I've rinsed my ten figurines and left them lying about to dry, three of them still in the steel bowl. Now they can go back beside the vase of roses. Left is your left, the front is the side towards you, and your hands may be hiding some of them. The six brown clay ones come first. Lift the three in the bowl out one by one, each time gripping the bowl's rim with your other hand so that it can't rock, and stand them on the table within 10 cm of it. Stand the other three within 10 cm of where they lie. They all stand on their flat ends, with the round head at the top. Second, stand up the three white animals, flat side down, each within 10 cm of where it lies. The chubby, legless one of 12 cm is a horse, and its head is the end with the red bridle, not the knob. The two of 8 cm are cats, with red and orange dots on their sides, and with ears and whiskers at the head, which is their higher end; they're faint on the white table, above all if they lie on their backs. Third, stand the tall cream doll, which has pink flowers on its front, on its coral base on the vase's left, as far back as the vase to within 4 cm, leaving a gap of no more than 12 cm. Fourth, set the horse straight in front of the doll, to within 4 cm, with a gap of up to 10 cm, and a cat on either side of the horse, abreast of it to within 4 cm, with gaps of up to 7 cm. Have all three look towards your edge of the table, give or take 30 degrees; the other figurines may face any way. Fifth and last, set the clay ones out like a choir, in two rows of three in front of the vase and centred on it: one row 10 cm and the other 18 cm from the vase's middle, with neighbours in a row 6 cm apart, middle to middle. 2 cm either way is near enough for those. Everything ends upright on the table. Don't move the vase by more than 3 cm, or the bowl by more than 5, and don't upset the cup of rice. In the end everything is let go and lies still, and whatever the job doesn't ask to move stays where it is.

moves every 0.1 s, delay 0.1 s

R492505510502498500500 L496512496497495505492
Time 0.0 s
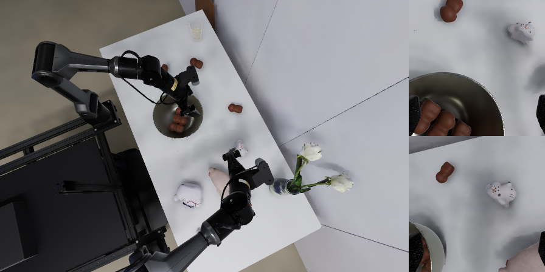C576 R528683271514580558541549423100 L489685325551585487523471407100

R483509520505497499500 L491523492493491510492
R476513528506496498460 L486533489491486515500
R473513532508496497460 L483537487491485517500
R473512531508497496460 L482536489492484517500
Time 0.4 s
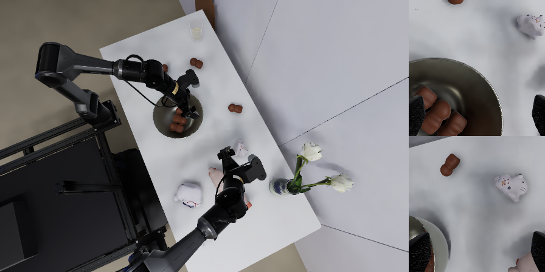C576 R522688276511579561542552426077 L487692323544589486536469412092

R473511529508497495470 L482535491493483516500
R472511527508498493483 L481533496495482516500
R472511526507499492494 L481532499497481516500
R471511523506499490500 L482529503498480515500
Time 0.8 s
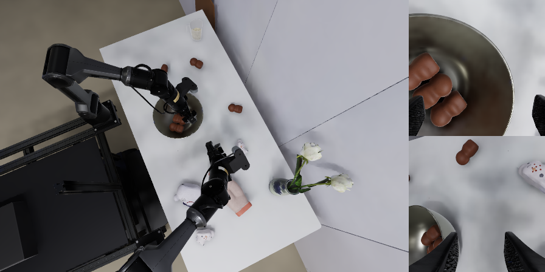C576 R511695284511574566547555431039 L481704322530595488558471424092

R472511521505500489500 L484526506499480514500
R472511518504500484500 L486522506499479512500
R472511517504501481500 L487519505499479511500
R473509519503502476500 L488517504498478510500
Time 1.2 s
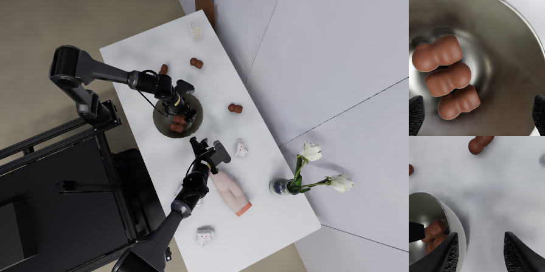C576 R500702291518571568554551433038 L477712324519598492578480441092

R475506521502504474500 L488515503498477510500
R477508519499507476500 L489513502498478510500
R481511513497509480500 L490511501499481508500
R485511508496509484500 L493508501499484506500
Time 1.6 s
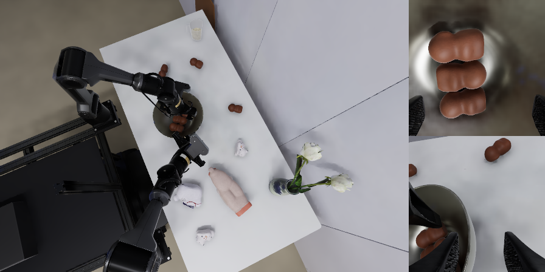C576 R490705298536563569563537432038 L474716326511599494592488462092

R493506504497506489500 L496504500499490504500
R494504502497505491500 L496503500499492504500
R494502501497505493500 L497503500500493503500
R493502501497505493500 L498502500500493503500
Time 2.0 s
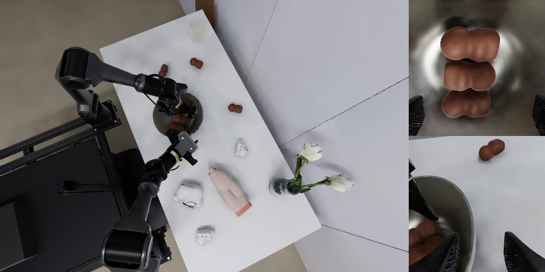C576 R486709299547561563562527427038 L472718326507600495596492474092

R493502500498504494500 L499501500500493502500
R495502500498504494500 L499501500500494502500
R495501500498504495500 L499501500500495502500
R495501501498503495500 L499501500500495502500
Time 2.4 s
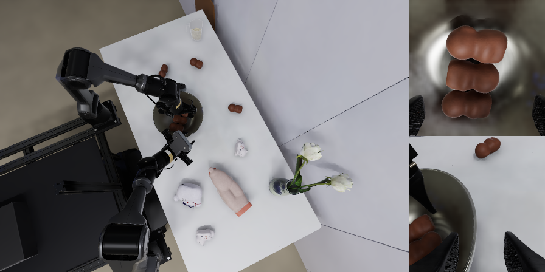C576 R483711299553561559561522423038 L471719326505600495598494481092

R495501501498503495500 L499501499500495502500
R497500501499502496500 L500500499500497501500
R500498501499501497500
R501496501
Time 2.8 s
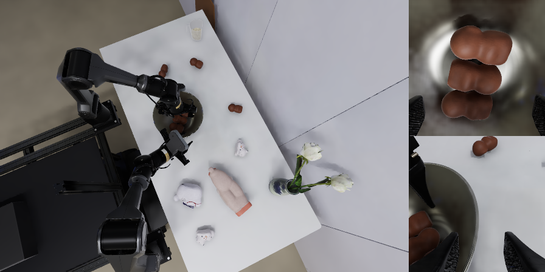C576 R481712299556561557559518422038 L471720327504600495599495486092

R502496501
R502496501
R501496501
R501497501
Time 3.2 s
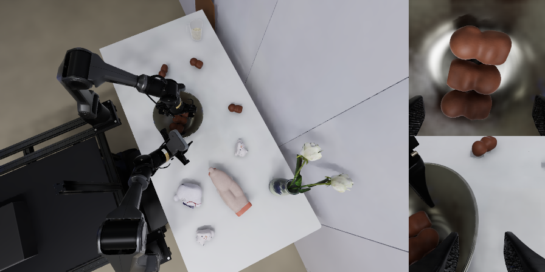C576 R481712299557561556559517421038 L471719327504600495599495486092

R500498501
hold
hold
hold
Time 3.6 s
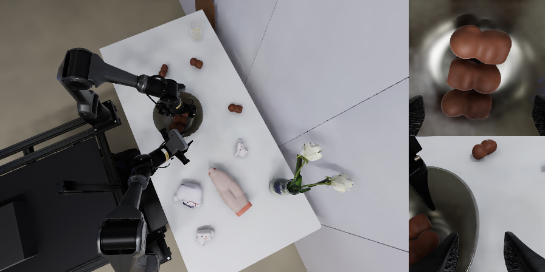C576 R481711299557560556559517421038 L471719326504600495599496486092

hold
R508504507
R513508513
R513508513
R513509512
R511509511
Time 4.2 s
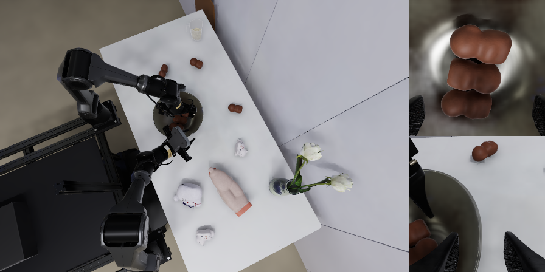C576 R484713303558559556559516421038 L471719326504600495599496486092

R510509511
R508507508
R506506507
R506505506
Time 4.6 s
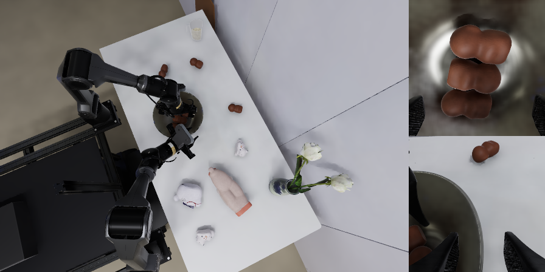C576 R487716305558559555559515421038 L471719326504600495599496486092

R506506506
R506505506
R505505505501500501495
R505505505501500501495
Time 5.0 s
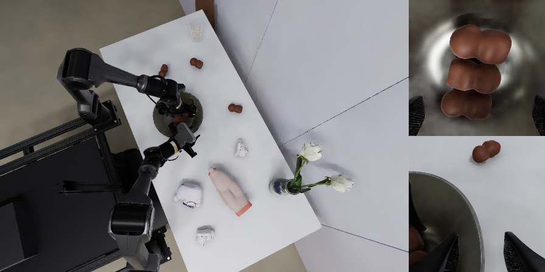C576 R488717307558559555560515421038 L471719326504600495599496486092

R504504504501500501492
R503502502501500501492
R502501501501500501492
R502500501501500501492
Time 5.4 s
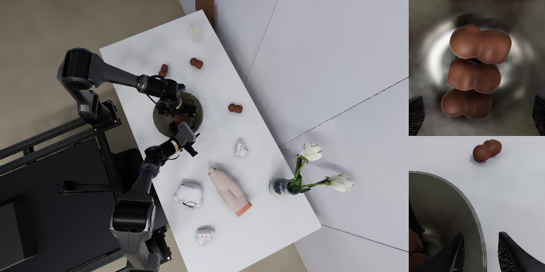C576 R489718308558559556560515421028 L471719326504600495599496486092

R502500501501500501492
R502500500501500502492
R502500500501500501492
R501501500500500501492
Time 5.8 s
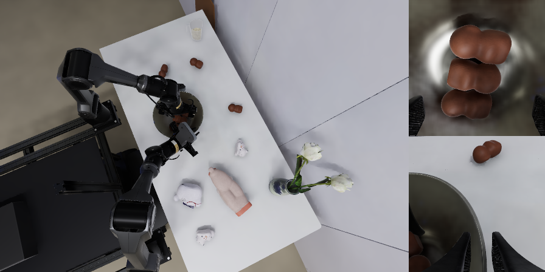C576 R489718308558559556560516421016 L471719326504600495599496486092

R501501499500500501494
R501501499500500501495
R501501498499500500495
R500501498499500500495
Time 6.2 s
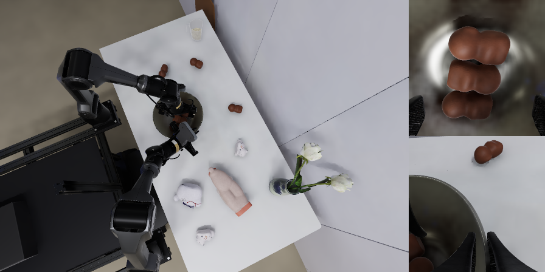C576 R489718309558559557559517421009 L471719326504600495599496486092

R500501498499500500495
R500501498499500500506
hold
hold
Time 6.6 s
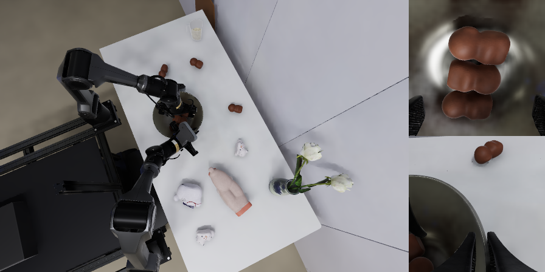C576 R489718309558559557560517422009 L471719326504600495599496486092

hold
L499512500500505504500
L499525499500511508500
L498531498500511508500
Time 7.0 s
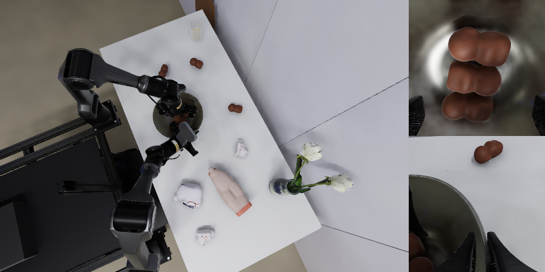C576 R489718308558559556560517421009 L471721326502600495599498484092

L498532498500508506500
L499525498500504503500
L501521498
L501516499
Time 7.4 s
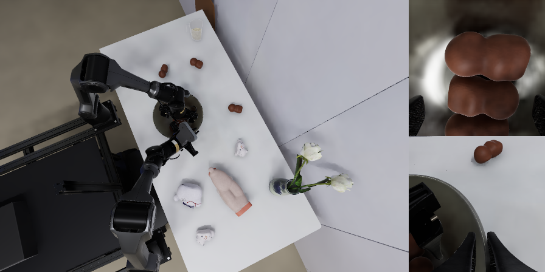C576 R489718308558559556560517421009 L469730326493600496597506477092

L500512499
L499508499500501499486
L499505499499501499486
L499503499499501499494
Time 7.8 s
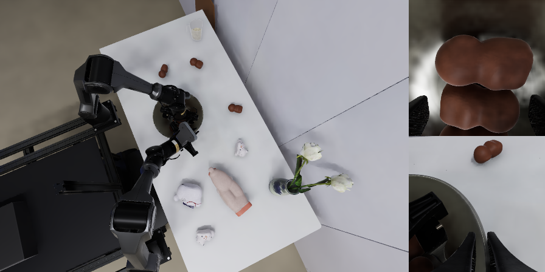C576 R489718308558559556560517421009 L470734326493600496597506476082

L498503500
L498503500
L499502500
L500501500500500499460
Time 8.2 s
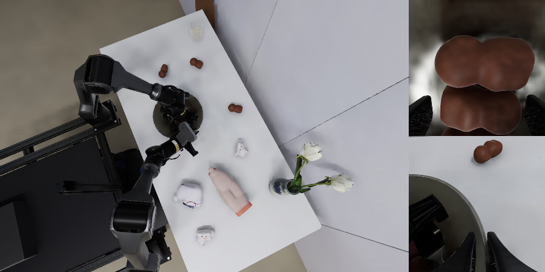C576 R489718308558559556560517421009 L470734326494600496597505475079

L500501500500500499460
L500500500500499500460
L499500500500500500460
L499500500500500500460
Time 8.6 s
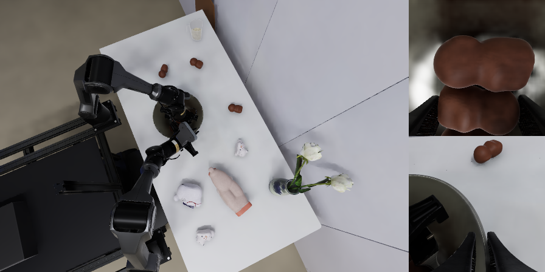C576 R489718308558559556560517421009 L470735325494600496597505475064

L500488500
L501476500
L502456500
L502440500
L501432500
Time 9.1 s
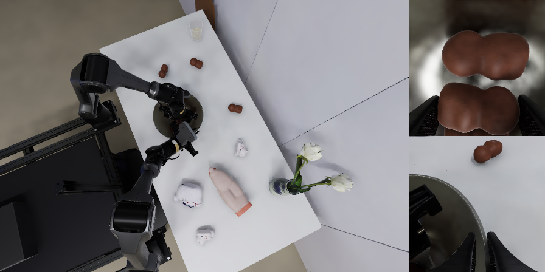C576 R489718308558559556560517421009 L470728325494600496597505475064

L498431501
L498452501
L498472501
L499487501
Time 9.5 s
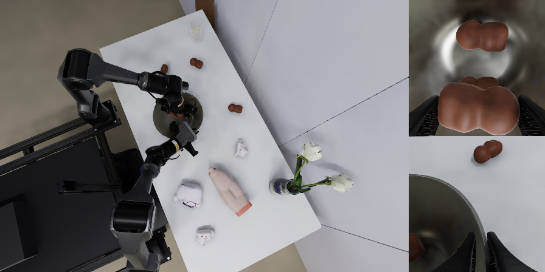C576 R489718308558559556560517421009 L470711325494600495596504474064

L500491501
L501491501
L501491501
L501492500
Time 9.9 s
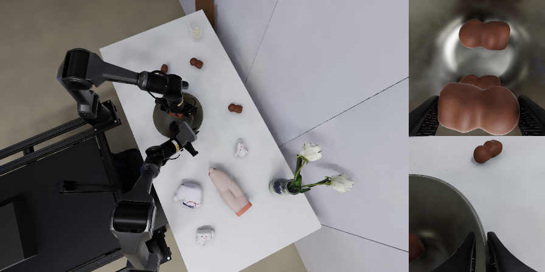C576 R489718308558559556560517421009 L470710325494600495597505474064

L500495500
L500497500
hold
hold
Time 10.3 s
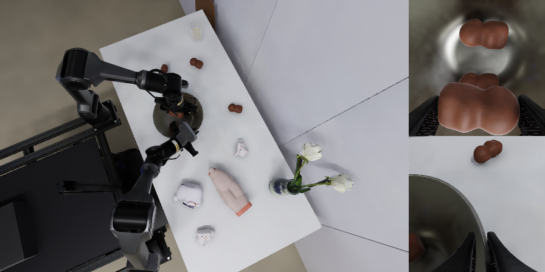C576 R489718308558559556560517421009 L470709325494600495597504475064

hold
hold
R500500501500500500529 L512495496496502495490
R500500500500500500529 L525489493492503491490
R491490493501500500519 L533485491491505488490
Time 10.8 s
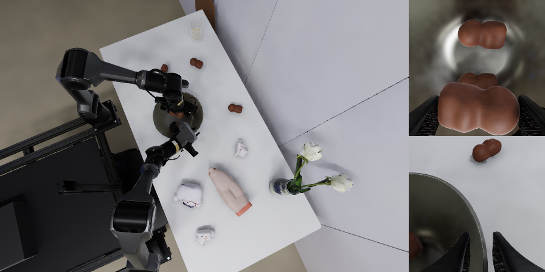C576 R490719307558560556559516421026 L471707325496600494597503474064

R482480487 L536484491490507486490
R483478488 L527492495493505490490
R487467489510500499500 L527493495495506490490
R493458489517501498500 L528492494496507489490
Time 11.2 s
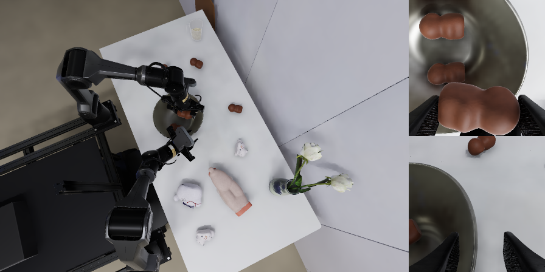C576 R486717302557561555559515421037 L480701321508599486594488468064

R496461492517502498500 L524494495497506491490
R498460496521500499500 L524493494498508490490
R500459498524499500500 L525493492499509489490
R502460497528499502524 L526492491499512488490
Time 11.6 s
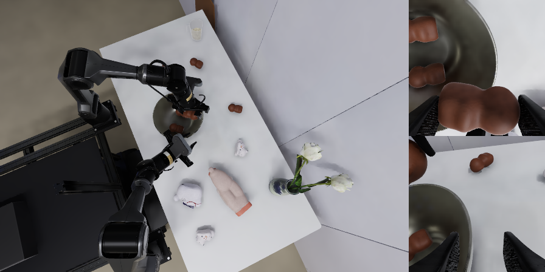C576 R485708298558552562558526423037 L487698320516597482590478461064

R506461496530499504524 L525492489499514488490
R511466497531500506513 L522494487499515489490
R512470498530499508500 L520495487499515490490
R511471505529498510500 L518496487498515491490
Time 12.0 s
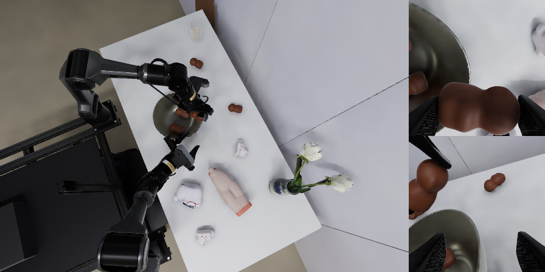C576 R487701294556537574556549433060 L493694317524595479580468449064

R509472509527496510500 L517497489498515491490
R506475510521496507500 L514499492498511493490
R503479510518495507500 L512500494498509494490
R502483511516495507500 L511501496498507495490
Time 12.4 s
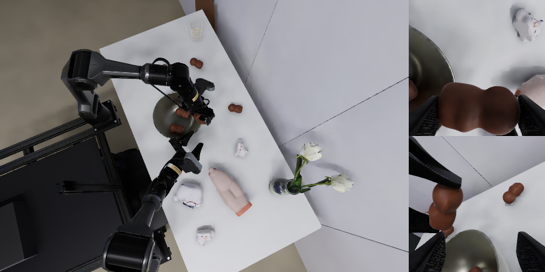C576 R491696295552524582550569448060 L496692313527593473569462438064

R502486511516495508500 L512501496498507495490
R501488509512496506500 L511501498498505496490
R501488510513494507500 L510501499498505496490
R501488511514493508500 L510501499498506495490
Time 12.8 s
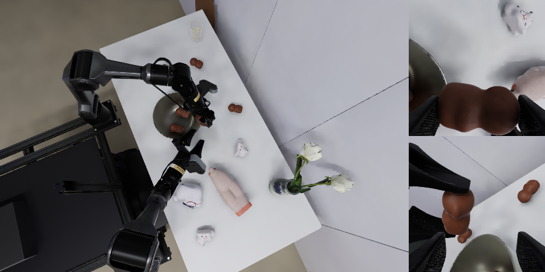C576 R492694297547518586545579459060 L498691311528591470562459433064

R501488511514493509500 L510501498498507495490
R499488510511494506500 L509502500498504496490
R499488508508496503500 L508503501498501498490
R499488507506498501500 L507504503
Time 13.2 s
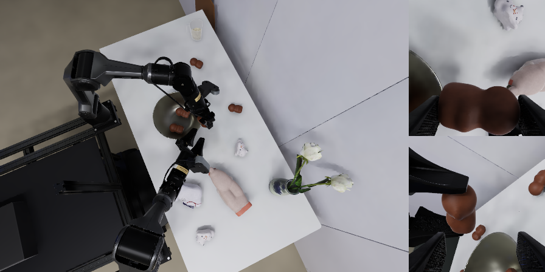C576 R493694298541514590539587469060 L499691310529590467556456430064

R499488507505499500500 L506504503
R500489506504499499500 L506504503
R500489506504499499500 L505504503
R499491505503499499500 L505503502
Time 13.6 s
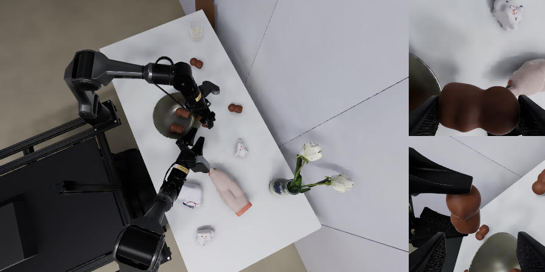C576 R493693299540512591539588471060 L500691310528590466556456430064

R499494503 L504501502
R499497502 L503500501
hold
hold
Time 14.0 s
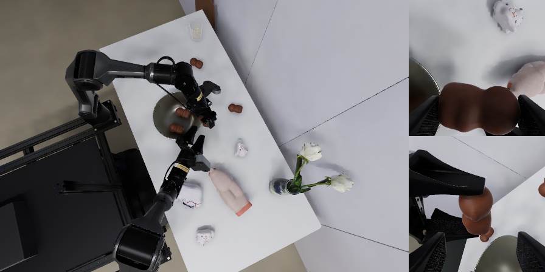C576 R493691300540510591539588473060 L501692310529589465556455431064

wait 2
R505498510502503500500
R511497521504505501500
R514498526503505500500
R513501525501504500500
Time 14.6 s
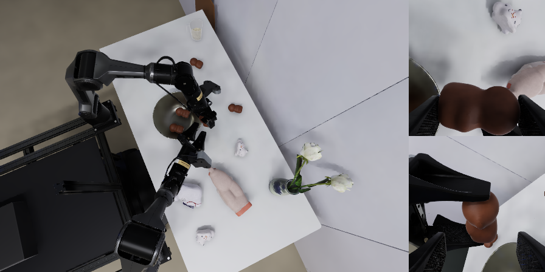C576 R495690304543507590538589475060 L501692311530589465556455431064

R510504521
R507507518
R505508513497500501500
R504508509497500500500
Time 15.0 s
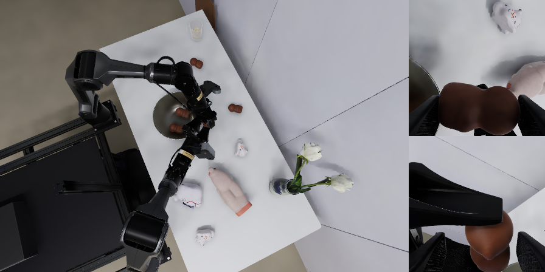C576 R499689311545504589538589476060 L501692311530589465556455431064

R503507505497500500487
R501507502497500500487
R500507500497500500493
R500506500
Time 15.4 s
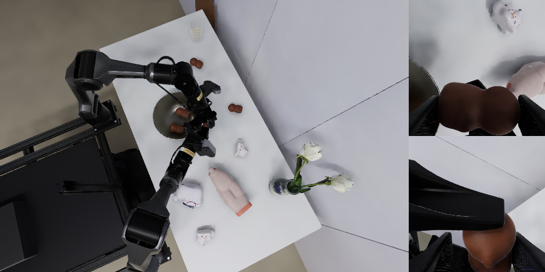C576 R500689313545505589538589476049 L501692311530589465556455431064

R501506500
R501506500
R500505500498500500460
R500503500498500500460
R500500500500500500465
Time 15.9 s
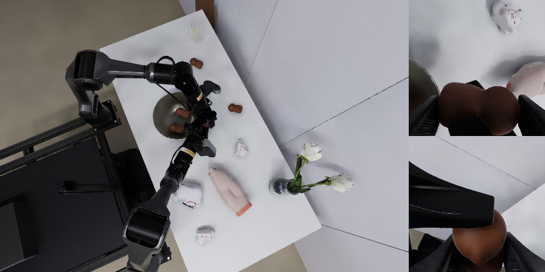C576 R500691313545507589538589474035 L501691311530589465556455431064

R500499500500500500466
R500499500500500500466
hold
L499500499500500500522
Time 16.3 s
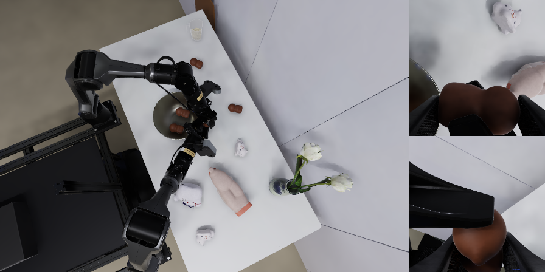C576 R500691313545507589538589474035 L501692311530589465556455431064

L499500499500500500522
L500500500500500500518
R500498500
R500497500
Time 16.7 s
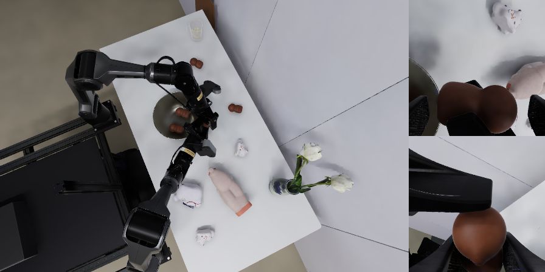C576 R500692313545508589538589473035 L501691311530589465556454431085

R500497500
R500497500
R500497500 L496487505500500499500
R500497500 L494473511
R500498500 L493470511500500498500
R494502493496500496490 L489463513503501496500
R488505486492500492490 L486462514505502494500
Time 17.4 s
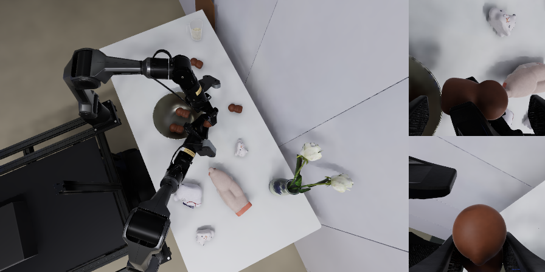C576 R500692313545508589538588473035 L500685313532588466556453431085

R485508484490499491490 L486464514506503493500
R481511479487498488490 L485465516510505490500
R479513476485498486490 L484466516513507487500
R478517472483498485490 L487477512511506491500
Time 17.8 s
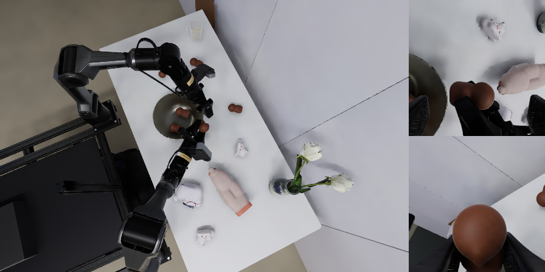C576 R495695307544514589548580463035 L497673317540587470549452427085

R479518471482498485490 L492489508507503495500
R481521471482497485490 L497498504503501499500
R482523471481497485490 L498501503
R484527473480497486490 L498501502
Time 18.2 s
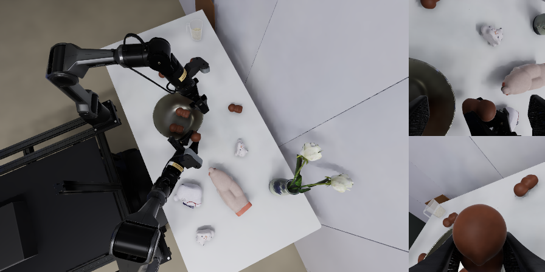C576 R488701298544525586561562451035 L495669319544586474543454422085

R485530474480497486490 L498501502
R489531477480497487490 L498500502
R492533479479497487490 L499499502
R497535484479497487490
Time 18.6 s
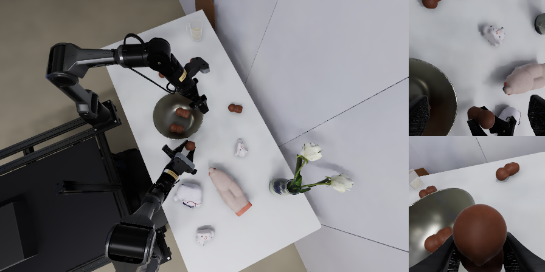C576 R484709291545535582572540443035 L495669319544586474543455422085

R500540488478496487490
R504544493477496487490
R506546497477495487490
R506546500482496490490
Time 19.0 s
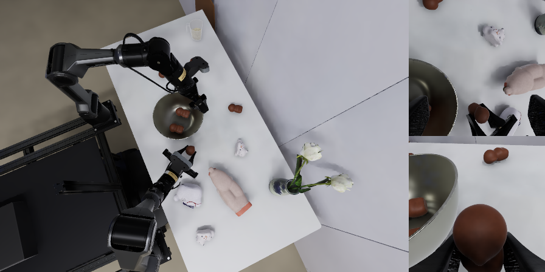C576 R484719288548545575579515441035 L495669320544586475543455422085

R506545499486497494490
R504538498492499497490
R504528498497500499490
R502515499499500499518
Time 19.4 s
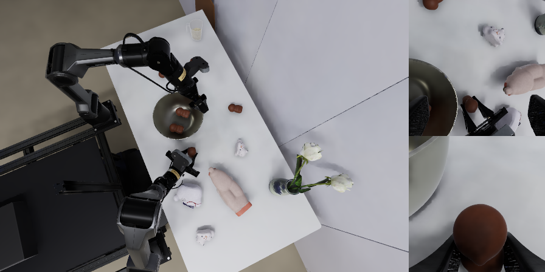C576 R485732288549552570582500443035 L495669320544586475543455422085

R501508499500500500518
R500508497499500502515
R500508497
R500507497
